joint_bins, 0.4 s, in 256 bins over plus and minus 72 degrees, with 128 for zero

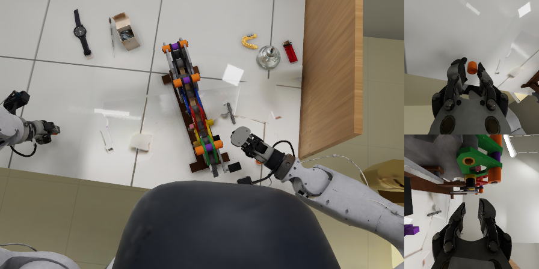R joints -29 -34 -17 -97 -125 40 -5, 372 -56 162, 44 90 -2, 2 1 100, 29. L joints 143 25 -93 -86 -55 0 -23, 341 503 69, 21 -13 -97, 46 -86 21, 23. Camera 177 14 1030, 21 2 -98, 11 -99 0

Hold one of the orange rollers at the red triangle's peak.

128 128 128 128 128 128 128 62 91 110 159 108 159 101 149 0
